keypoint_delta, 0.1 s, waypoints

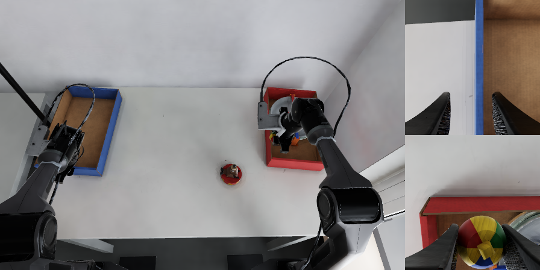R 269 736 402, -2 99 13, 8 -13 99, 40. L -391 751 300, -40 92 3, 5 -1 100, 40. Camera 850, 3 87 48, 100 -3 0

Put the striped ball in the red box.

R519520507508495533500506454 L501500501499499504497499495
